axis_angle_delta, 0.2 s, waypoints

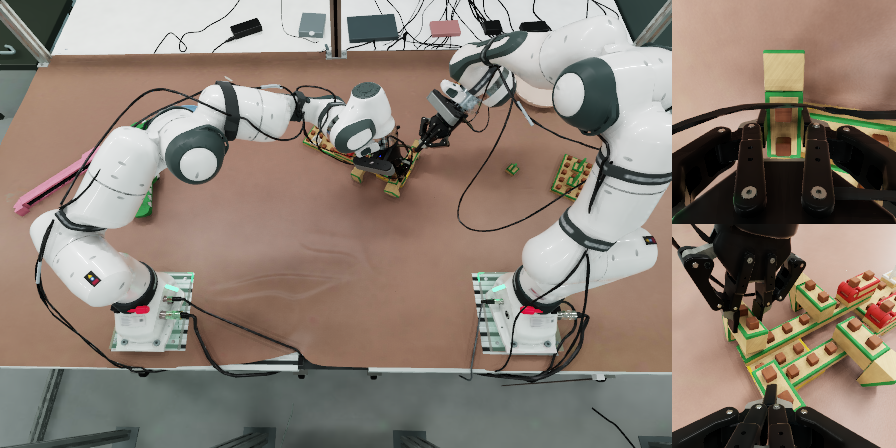R 459 -270 86, -35 60 -72, 88 48 -2, 0. L 367 -193 65, -12 -31 -94, 45 83 -33, 32. Camera -268 -27 1087, 42 2 -91, 0 -100 -2

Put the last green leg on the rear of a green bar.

right position: 0.5 0.4 -1.6; rotation: -0.50 -0.78 0.37 1.3
left position: -0.4 -1.1 -0.1; rotation: -0.34 -0.69 -0.64 0.6; gripper: 0.0
